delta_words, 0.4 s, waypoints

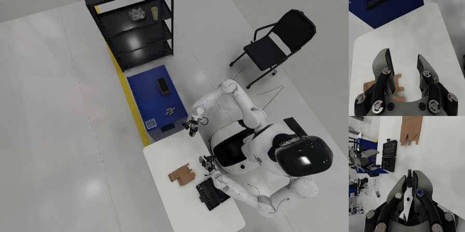R 165 1328 241, -15 49 -86, -44 74 50, 10. L 244 1334 53, -44 50 75, 89 39 26, 42. Camera 1531, 0 95 30, 100 0 0

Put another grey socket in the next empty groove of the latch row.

R right 23 down 9 near 30 tipnear 9 ccw 3 close 10 L left 4 up 8 away 41 tipaway 5 cw 4 tipleft 3 open 1
